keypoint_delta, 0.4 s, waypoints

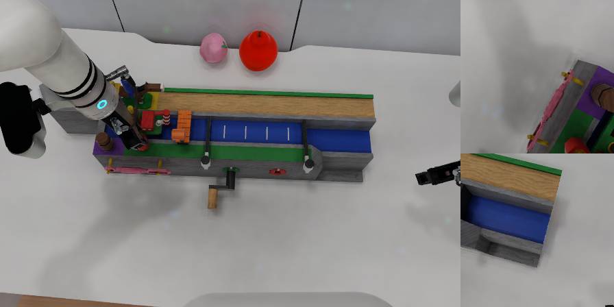R 329 601 209, -6 98 20, 96 0 28, 39. L -156 608 282, 16 98 8, -46 0 89, 23. Camera 771, 0 93 38, 100 0 0

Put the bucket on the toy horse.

R500500500495500498504500501 L523449525511499497490502514
